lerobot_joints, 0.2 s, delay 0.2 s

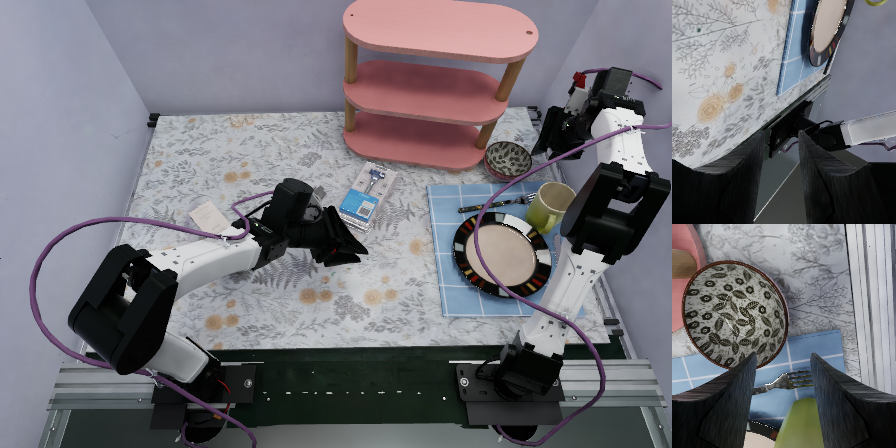R joints -22 132 121 -49 -15 -3, 512 -470 107, 55 4 -83, -20 -96 -18, 43. L joints -36 88 46 0 31 -66, 238 -9 121, 22 -80 -56, 16 -53 83, 26. Camera -128 24 852, 51 1 -86, 0 -100 -2
{"right_j1.pos": -22.2, "right_j2.pos": 132.2, "right_j3.pos": 120.7, "right_j4.pos": -48.7, "right_j5.pos": -14.7, "right_j6.pos": -3.5, "right_grip.pos": 47, "left_j1.pos": -35.7, "left_j2.pos": 87.7, "left_j3.pos": 46.4, "left_j4.pos": 0.1, "left_j5.pos": 31.4, "left_j6.pos": -66.5, "left_grip.pos": 29}

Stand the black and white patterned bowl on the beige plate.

{"right_j1.pos": -21.0, "right_j2.pos": 137.7, "right_j3.pos": 118.3, "right_j4.pos": -39.3, "right_j5.pos": -13.9, "right_j6.pos": -1.9, "right_grip.pos": 49, "left_j1.pos": -35.5, "left_j2.pos": 87.5, "left_j3.pos": 46.3, "left_j4.pos": 0.0, "left_j5.pos": 31.4, "left_j6.pos": -66.5, "left_grip.pos": 29}
